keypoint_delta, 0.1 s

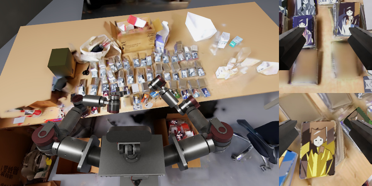R 218 1152 694, 43 79 43, 86 -22 -46, 68. L -191 1085 626, -6 82 56, 99 0 11, 57. Camera 1216, -2 87 50, 100 2 0

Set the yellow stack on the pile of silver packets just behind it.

R500513499504499497496501501 L500500500505500500496500499
